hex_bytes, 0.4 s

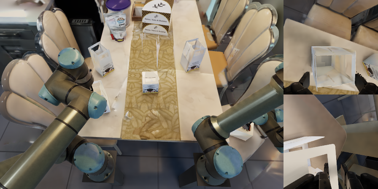R 561 1071 487, -54 77 33, -65 -64 41, 27. L -267 701 479, -7 96 26, -23 -27 93, 87. Camera 942, -1 85 53, 100 2 0

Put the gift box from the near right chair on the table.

7F587F70166B776896B33800800800800800800010
